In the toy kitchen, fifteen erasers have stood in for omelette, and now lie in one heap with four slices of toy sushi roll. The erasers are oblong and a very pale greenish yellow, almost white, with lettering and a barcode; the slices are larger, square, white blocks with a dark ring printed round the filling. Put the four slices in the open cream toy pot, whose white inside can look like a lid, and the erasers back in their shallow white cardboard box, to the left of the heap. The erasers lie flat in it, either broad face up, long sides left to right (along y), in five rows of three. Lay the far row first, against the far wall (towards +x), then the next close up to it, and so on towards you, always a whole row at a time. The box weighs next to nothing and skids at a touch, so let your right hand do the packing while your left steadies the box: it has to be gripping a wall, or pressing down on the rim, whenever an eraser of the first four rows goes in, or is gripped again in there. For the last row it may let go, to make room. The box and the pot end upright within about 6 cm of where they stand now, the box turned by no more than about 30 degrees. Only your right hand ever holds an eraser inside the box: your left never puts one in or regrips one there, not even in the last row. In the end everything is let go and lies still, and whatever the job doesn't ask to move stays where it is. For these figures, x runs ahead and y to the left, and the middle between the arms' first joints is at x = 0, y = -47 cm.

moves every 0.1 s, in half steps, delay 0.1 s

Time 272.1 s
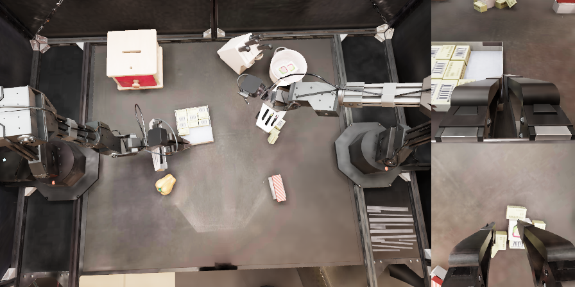C577 R538710322481598510552501585026 L481718302590542513485501599001

R532508503496508496500
R528508503496508496500
R524506503496508496500
R524508503496506494500
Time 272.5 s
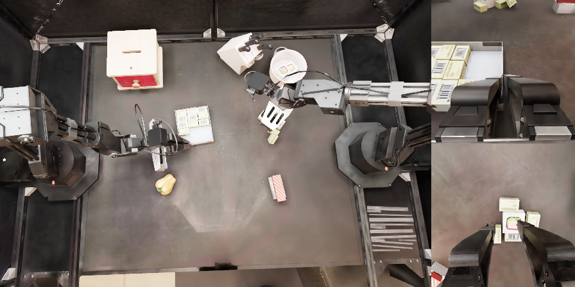C577 R542710323482598509557503582026 L481718302590542513485501599001

R524508503496506494500
R522508501496506496500
R516506501
R510508500
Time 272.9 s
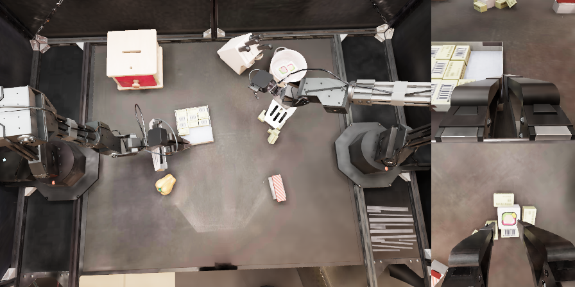C577 R545710323484598508560503580026 L481718302590542513485501599001

R506508500
R508508500
R508508500
R508508500
R506506498
R502504500
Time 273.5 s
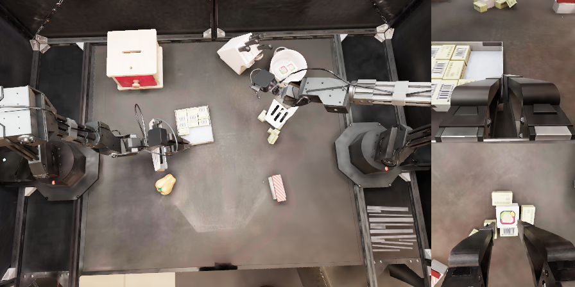C577 R545710323484598508560503580026 L481718302590542513485501599001

R502504500
R502504500
R502504500
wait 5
R500512496498498496512
R500520496498498494512
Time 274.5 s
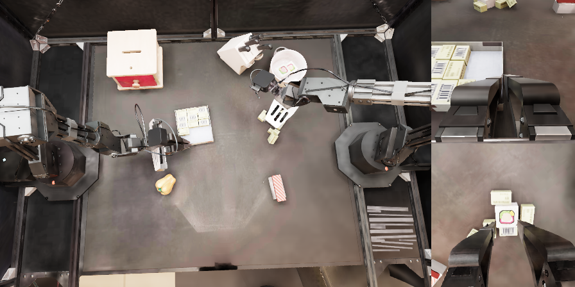C577 R546711323485599508560503580028 L481718302590542513485501599001

R498518496498498494507
R496514498498498496500
R494512500498498496500
R492512500
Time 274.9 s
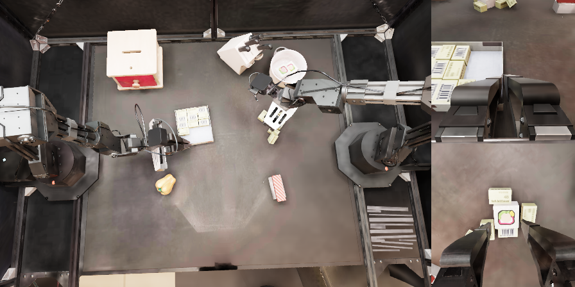C577 R547715323490599506560502580037 L481718302590542513485501599001

R492510500500500498500
R490508502500500498500
R490506502
R488500501
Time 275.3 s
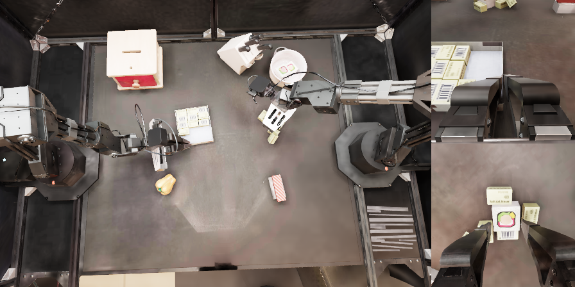C577 R548718322493600504560501580037 L481718302590542513485501599001

R488494503
R488492503
R488492503
R488492501
